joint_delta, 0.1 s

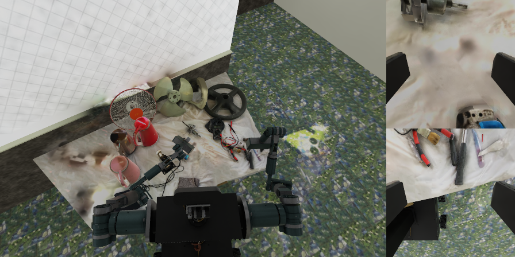R joints -69 74 101 -112 16 133 -3, 435 -415 244, 3 1 -100, -2 -100 -1, 80. L joints -110 -101 143 -72 5 62 -14, 585 33 90, 49 -27 -83, -64 -76 -14, 79. Camera -84 17 1506, 49 -2 -87, -5 -100 -1

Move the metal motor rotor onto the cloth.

L486488475560549392571501
